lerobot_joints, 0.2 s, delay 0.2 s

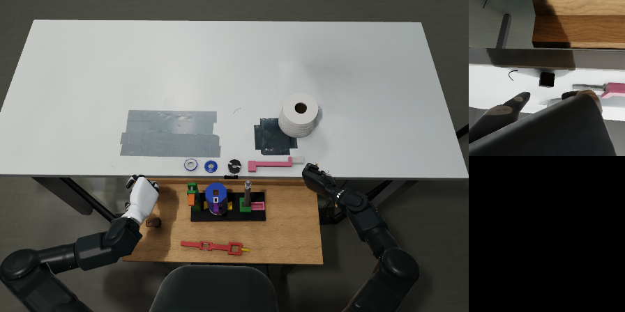R joints -52 -48 69 36 -122 7 -35, 577 -295 31, 76 -11 -64, 7 99 -9, 35, tips -17 86 195, -10 135 187, -19 101 133, -40 110 125, -61 122 120. L joints -51 62 -68 -35 83 22 -55, 436 273 126, 27 33 -91, 78 -62 0, 83, tips 61 65 156, 54 177 155, 50 112 118, 72 114 107, 94 120 97. Camera 77 -37 1145, 44 2 -90, 5 -100 0
{"right_j1.pos": -52.2, "right_j2.pos": -47.6, "right_j3.pos": 68.8, "right_j4.pos": 36.4, "right_j5.pos": -121.9, "right_j6.pos": 6.9, "right_j7.pos": -34.8, "right_grip.pos": 36, "right_thumb_x.pos": -16.6, "right_thumb_y.pos": 85.5, "right_thumb_z.pos": 194.6, "right_index_x.pos": -9.6, "right_index_y.pos": 135.3, "right_index_z.pos": 187.1, "right_middle_x.pos": -18.6, "right_middle_y.pos": 100.6, "right_middle_z.pos": 133.4, "right_ring_x.pos": -40.0, "right_ring_y.pos": 109.8, "right_ring_z.pos": 125.4, "right_little_x.pos": -60.8, "right_little_y.pos": 122.2, "right_little_z.pos": 120.1, "left_j1.pos": -51.3, "left_j2.pos": 62.3, "left_j3.pos": -68.3, "left_j4.pos": -35.1, "left_j5.pos": 83.5, "left_j6.pos": 22.4, "left_j7.pos": -55.5, "left_grip.pos": 83, "left_thumb_x.pos": 61.0, "left_thumb_y.pos": 64.7, "left_thumb_z.pos": 155.9, "left_index_x.pos": 54.4, "left_index_y.pos": 176.8, "left_index_z.pos": 155.4, "left_middle_x.pos": 50.3, "left_middle_y.pos": 112.0, "left_middle_z.pos": 117.9, "left_ring_x.pos": 71.8, "left_ring_y.pos": 114.1, "left_ring_z.pos": 107.0, "left_little_x.pos": 94.1, "left_little_y.pos": 119.6, "left_little_z.pos": 96.7}

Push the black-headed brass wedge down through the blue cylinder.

{"right_j1.pos": -51.8, "right_j2.pos": -45.9, "right_j3.pos": 68.7, "right_j4.pos": 39.8, "right_j5.pos": -122.6, "right_j6.pos": 8.9, "right_j7.pos": -36.4, "right_grip.pos": 43, "right_thumb_x.pos": -16.6, "right_thumb_y.pos": 86.0, "right_thumb_z.pos": 194.5, "right_index_x.pos": -9.7, "right_index_y.pos": 135.0, "right_index_z.pos": 187.0, "right_middle_x.pos": -18.6, "right_middle_y.pos": 100.6, "right_middle_z.pos": 133.4, "right_ring_x.pos": -40.0, "right_ring_y.pos": 109.8, "right_ring_z.pos": 125.4, "right_little_x.pos": -60.8, "right_little_y.pos": 122.2, "right_little_z.pos": 120.1, "left_j1.pos": -51.2, "left_j2.pos": 62.1, "left_j3.pos": -68.2, "left_j4.pos": -35.0, "left_j5.pos": 83.6, "left_j6.pos": 22.4, "left_j7.pos": -55.5, "left_grip.pos": 87, "left_thumb_x.pos": 61.0, "left_thumb_y.pos": 64.7, "left_thumb_z.pos": 155.9, "left_index_x.pos": 54.4, "left_index_y.pos": 176.2, "left_index_z.pos": 155.6, "left_middle_x.pos": 50.3, "left_middle_y.pos": 112.0, "left_middle_z.pos": 117.8, "left_ring_x.pos": 71.7, "left_ring_y.pos": 114.1, "left_ring_z.pos": 106.9, "left_little_x.pos": 94.1, "left_little_y.pos": 119.6, "left_little_z.pos": 96.7}
